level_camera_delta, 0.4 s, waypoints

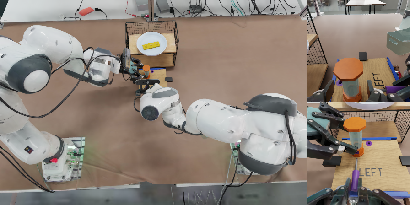R -41 936 499, -3 71 70, 100 0 4, 14. L -54 915 598, 88 48 5, 5 2 -100, 57. Camera 1055, -1 91 40, 100 1 0

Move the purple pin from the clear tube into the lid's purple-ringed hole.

R510487501494508512486 L499499499500499499499
